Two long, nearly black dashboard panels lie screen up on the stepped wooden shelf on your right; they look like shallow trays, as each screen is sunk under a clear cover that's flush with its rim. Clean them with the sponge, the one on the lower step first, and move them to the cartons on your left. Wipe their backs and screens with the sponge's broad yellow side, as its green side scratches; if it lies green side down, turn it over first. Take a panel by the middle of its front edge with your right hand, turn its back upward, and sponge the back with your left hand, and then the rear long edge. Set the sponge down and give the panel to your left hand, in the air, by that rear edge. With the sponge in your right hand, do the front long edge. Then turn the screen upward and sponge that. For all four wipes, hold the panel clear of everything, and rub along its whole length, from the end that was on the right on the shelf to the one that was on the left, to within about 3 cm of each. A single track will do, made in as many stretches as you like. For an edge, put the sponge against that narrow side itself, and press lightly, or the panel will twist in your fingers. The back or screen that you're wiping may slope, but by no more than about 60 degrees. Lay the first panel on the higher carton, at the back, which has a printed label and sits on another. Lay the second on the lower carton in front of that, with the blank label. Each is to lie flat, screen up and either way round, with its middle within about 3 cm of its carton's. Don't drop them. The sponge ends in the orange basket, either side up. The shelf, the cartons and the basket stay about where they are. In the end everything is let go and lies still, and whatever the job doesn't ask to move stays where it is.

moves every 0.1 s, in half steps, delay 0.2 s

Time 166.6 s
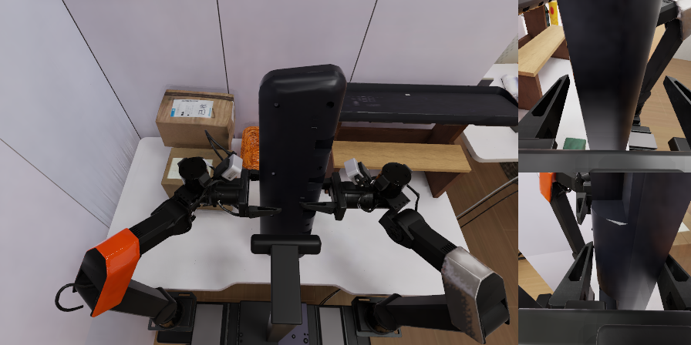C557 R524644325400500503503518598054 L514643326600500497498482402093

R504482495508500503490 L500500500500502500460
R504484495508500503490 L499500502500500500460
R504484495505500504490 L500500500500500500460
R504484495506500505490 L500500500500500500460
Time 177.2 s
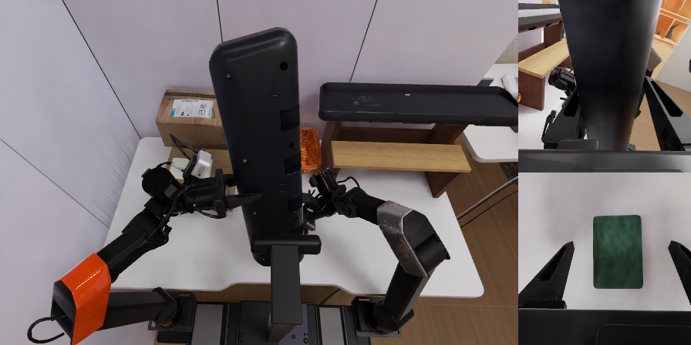C557 R522710338428569502504502600093 L502630323599490512509469405053

R495502506 L507520508494500505490
R495502506 L507522508494500505490
R495502506 L507522508495500506490
R495502506 L505520506496500505490
R495502506 L506516505
R494502508 L505514504
R496502505 L505514504
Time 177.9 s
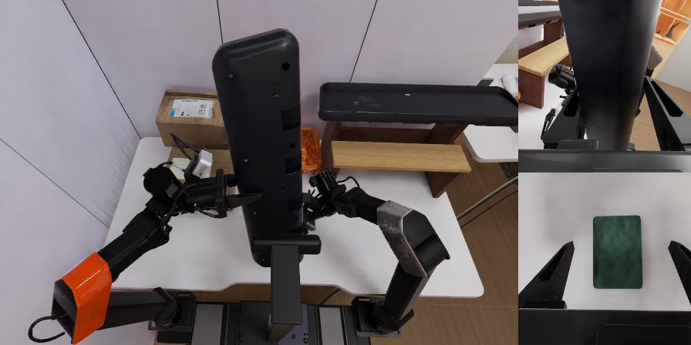C557 R522710338428569502504502600093 L502631323599492512509467406053

R496502505 L504514505
R496500505 L504514505
R496500505 L504514505
R496500505 L504514505
R496500505 L505514504
R496500505 L505512504
R496500505 L503510502
R496500505 L502508501
R498502503 L502506501
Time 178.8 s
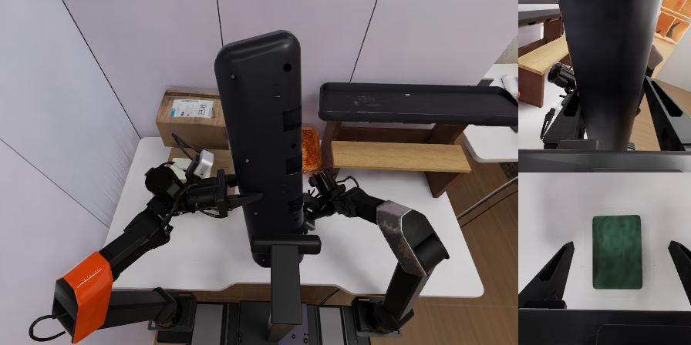C557 R521710339428569502504502600093 L503632324599492512509467406053

L502506501
L502506501
L502506501
L502506501
L502506501
L500506500
hold
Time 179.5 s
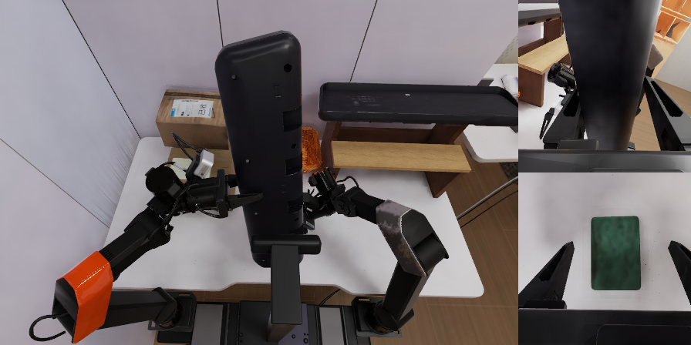C557 R521710339428569502504502600093 L503632324599493512509467406053

hold
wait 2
R500508500
R498516499
R498536496501498498500
